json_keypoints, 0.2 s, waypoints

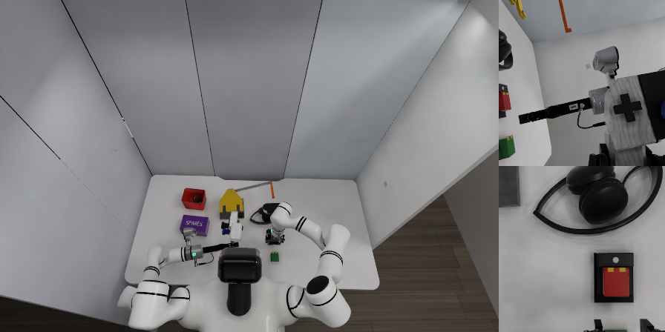R 315 -159 73, -1 0 -100, 2 -100 0, 46. L 253 21 218, 14 -99 5, -23 2 97, 37. Camera -121 -16 1337, 57 -2 -82, -1 -100 1
{"right": {"points": [316.8, -159.3, 192.6, 314.8, -125.7, 72.8, 315.9, -191.8, 72.5]}, "left": {"points": [235.6, 139.2, 212.0, 246.3, 21.1, 246.2, 259.6, 20.1, 190.4]}}

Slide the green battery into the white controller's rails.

{"right": {"points": [272.8, -161.6, 191.6, 271.0, -128.3, 71.6, 271.9, -194.8, 71.6]}, "left": {"points": [235.6, 139.2, 212.1, 250.7, 20.8, 228.0, 255.3, 20.4, 208.6]}}
